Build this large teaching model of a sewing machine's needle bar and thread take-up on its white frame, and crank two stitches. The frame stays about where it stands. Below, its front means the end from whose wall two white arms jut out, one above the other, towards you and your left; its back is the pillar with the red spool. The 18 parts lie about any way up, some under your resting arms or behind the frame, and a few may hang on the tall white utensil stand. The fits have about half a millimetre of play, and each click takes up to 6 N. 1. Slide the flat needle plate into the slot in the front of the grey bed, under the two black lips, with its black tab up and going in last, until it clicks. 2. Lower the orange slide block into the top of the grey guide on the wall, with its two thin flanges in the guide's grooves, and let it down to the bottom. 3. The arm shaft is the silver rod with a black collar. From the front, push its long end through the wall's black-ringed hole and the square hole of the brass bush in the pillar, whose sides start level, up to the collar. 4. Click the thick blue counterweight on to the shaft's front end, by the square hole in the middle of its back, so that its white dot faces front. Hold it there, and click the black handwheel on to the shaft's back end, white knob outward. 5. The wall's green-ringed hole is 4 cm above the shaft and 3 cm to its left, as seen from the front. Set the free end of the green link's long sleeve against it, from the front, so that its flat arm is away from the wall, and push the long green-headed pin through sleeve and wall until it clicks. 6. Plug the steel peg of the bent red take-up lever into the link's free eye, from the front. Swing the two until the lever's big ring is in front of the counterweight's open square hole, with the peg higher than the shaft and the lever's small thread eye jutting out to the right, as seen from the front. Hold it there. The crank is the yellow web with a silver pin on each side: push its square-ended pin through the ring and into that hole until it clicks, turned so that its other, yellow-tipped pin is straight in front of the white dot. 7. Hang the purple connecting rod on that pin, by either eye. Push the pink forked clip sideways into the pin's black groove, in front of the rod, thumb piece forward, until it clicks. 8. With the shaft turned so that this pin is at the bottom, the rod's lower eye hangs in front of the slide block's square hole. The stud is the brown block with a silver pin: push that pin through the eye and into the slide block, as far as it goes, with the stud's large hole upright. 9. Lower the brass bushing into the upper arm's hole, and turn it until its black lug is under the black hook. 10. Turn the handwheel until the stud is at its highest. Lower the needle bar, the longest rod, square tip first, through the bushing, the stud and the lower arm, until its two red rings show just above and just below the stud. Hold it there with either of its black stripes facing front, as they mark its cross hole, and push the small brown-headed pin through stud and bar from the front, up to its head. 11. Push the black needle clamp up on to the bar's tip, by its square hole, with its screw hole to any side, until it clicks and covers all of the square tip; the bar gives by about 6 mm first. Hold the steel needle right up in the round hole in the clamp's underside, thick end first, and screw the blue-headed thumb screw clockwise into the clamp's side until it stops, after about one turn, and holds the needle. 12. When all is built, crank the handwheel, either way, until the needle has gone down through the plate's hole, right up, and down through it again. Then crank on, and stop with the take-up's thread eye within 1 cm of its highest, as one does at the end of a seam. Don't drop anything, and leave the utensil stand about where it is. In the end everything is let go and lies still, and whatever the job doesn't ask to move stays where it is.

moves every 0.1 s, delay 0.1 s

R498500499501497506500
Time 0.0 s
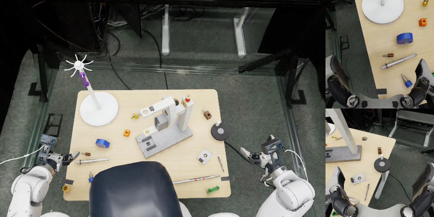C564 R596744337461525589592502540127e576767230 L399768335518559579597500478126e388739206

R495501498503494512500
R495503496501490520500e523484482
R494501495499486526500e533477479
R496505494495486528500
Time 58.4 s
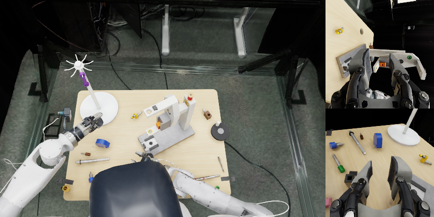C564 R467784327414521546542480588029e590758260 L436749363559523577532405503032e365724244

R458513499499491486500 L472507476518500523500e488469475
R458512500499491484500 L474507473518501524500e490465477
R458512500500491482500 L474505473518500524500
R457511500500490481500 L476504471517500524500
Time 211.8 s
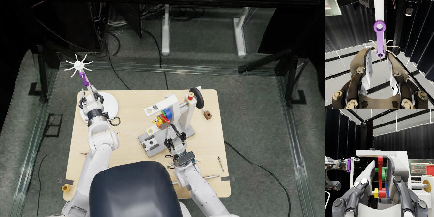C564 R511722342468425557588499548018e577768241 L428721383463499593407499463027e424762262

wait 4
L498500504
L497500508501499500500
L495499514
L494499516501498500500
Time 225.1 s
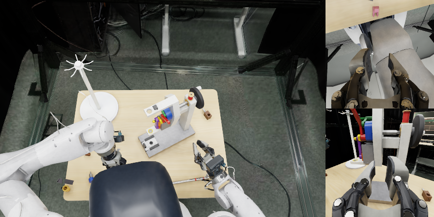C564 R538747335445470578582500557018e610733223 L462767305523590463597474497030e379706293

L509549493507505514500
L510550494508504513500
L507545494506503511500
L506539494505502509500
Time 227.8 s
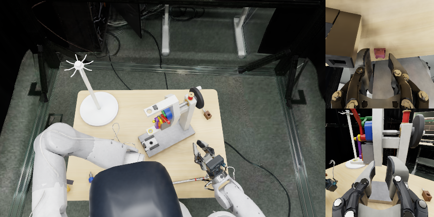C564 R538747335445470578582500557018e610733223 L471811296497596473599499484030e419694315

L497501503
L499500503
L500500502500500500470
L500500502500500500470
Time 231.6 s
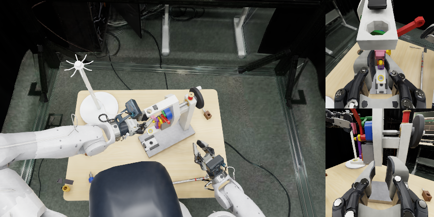C564 R538747335445470578582500557018e610733223 L495732355584527547549500413015e385668295

Le497506500
hold
hold
hold
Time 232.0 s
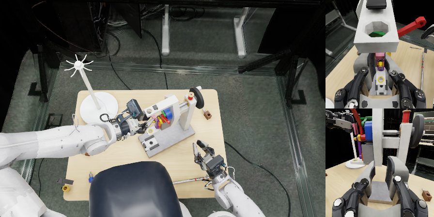C564 R538747335445470578582500557018e610733223 L496732355584527547548500412015e385670296

L500503500
L500505500499499500490
L500504499
L501505499
L501506499
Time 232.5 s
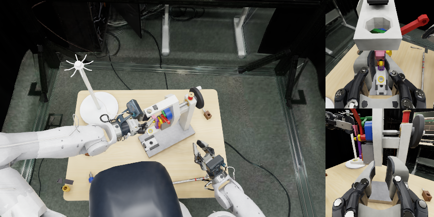C564 R538747335445470578582500557018e610733223 L496733356584527547549500413015e385671296

L500504499
L500502499
hold
hold
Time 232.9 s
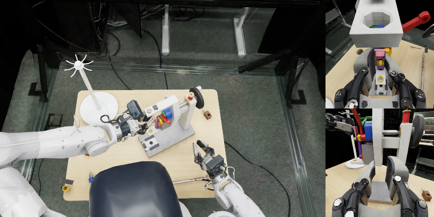C564 R538747335445470578582500557018e610733223 L496734355584527547549500413015e386671297

L500503499
L500504499
L500506500
L500507500
L500508500
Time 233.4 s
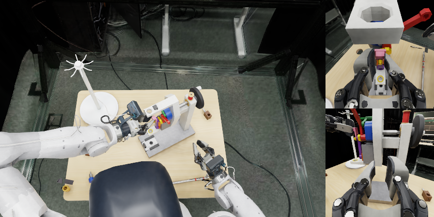C564 R538747335445470578582500557018e610733223 L496735355584527547549500413015e386672297

L500508500
L500505500
L499507500500500500490
L499509499
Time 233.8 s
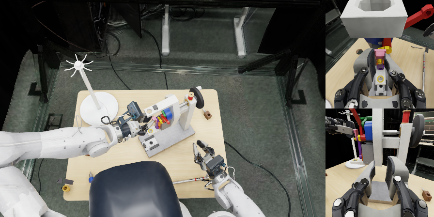C564 R538747335445470578582500557018e610733223 L496737355584525547549500413015e386673298

L499510499501500497490
L499510499502500495490
L499510499499500500490
L499510499496500505490
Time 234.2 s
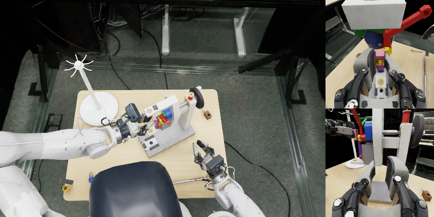C564 R538747335445470578582500557018e610733223 L496739355585521548549500413015e386675299

L500503499496500506490
L500502499496500507490
L500502499497500506490
L501502499497500504490e499498499
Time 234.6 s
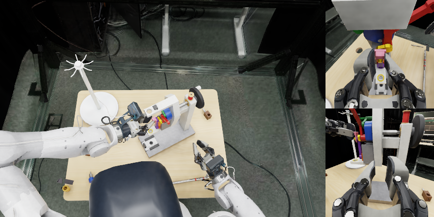C564 R538747335445470578582500557018e610733223 L496738356584528547549500413015e387673298

L500503499500500500490e497507500
L500503498502500496490
L500503498501500496490
L500503499
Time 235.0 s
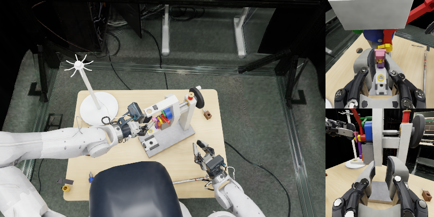C564 R538747335445470578582500557018e610733223 L496739356584526547549500413015e386674298

L500502499
L500502499
L500502499
L500502499
L500502499
L500502499
L500502499
L500502499
L500502499
L500502499
hold
L500502499500500501514
L500502499500500501512
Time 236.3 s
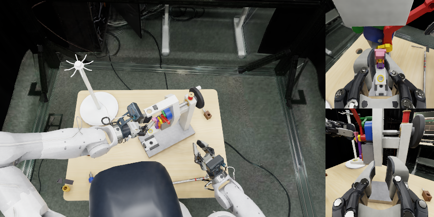C564 R538747335445470578582500557018e610733223 L496739356584526547549500413015e386675298

L500501499500500500509
hold
hold
L500498501
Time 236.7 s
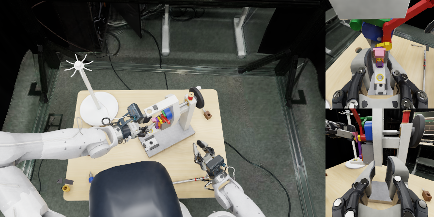C564 R538747335445470578582500557018e610733223 L496740355584527547549499413025e386675299

L500498501
hold
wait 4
R502503505502497496500 L498499499
R503507509505494491500 L496498498
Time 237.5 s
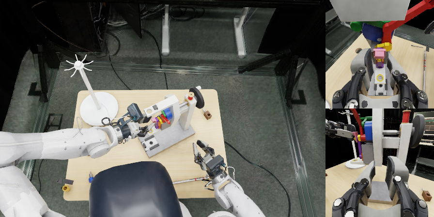C564 R538748335443471577581498559018e611733225 L496739355584526547549500413025e385675298

R507512516511490484500 L493497496
R508515519515486479500 L492496495
R511516522516486477507 L491497494
R511514522516486478507 L491497494
